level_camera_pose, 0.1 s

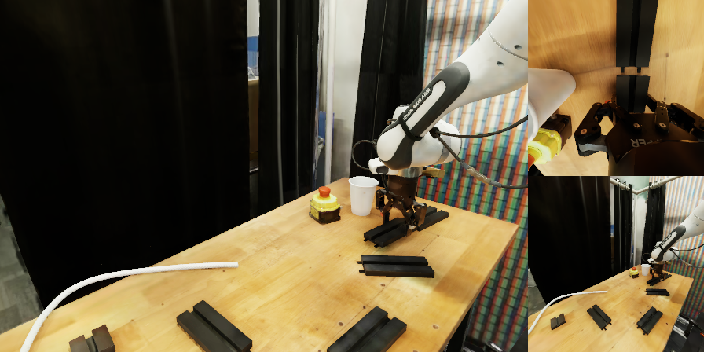R 358 462 782, 0 100 0, 54 -1 -84, 64. Camera 482, -1 35 94, 100 4 0
R590616445500600500554499416064

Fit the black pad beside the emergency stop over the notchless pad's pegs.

R591617448501600499554499416024
